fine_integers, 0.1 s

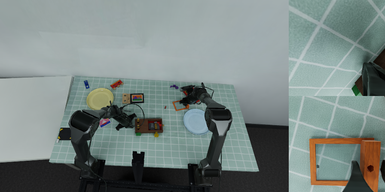R 447 -254 23, 24 8 -97, 31 -95 0, 33. L 255 107 19, 1 -43 -90, 54 -76 36, 0. Camera -141 30 1025, 53 1 -85, 6 -100 3
44745,-25376,2262,-30381,-4799,-3881,3321,25457,10695,1913,25991,7748,-1545,0

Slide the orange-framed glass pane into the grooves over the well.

44929,-25291,2066,-30372,-4812,-4087,3312,25774,10204,2125,25861,8045,-1399,0
